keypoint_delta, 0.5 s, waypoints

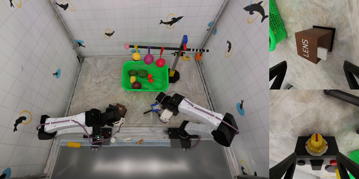R 223 847 324, 20 94 28, -83 1 56, 60. L -165 822 287, 22 82 53, -31 58 -76, 88. Camera 945, -3 87 50, 100 4 0

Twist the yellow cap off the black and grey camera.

R505531509488501508509500494 L500500500502497503499503496
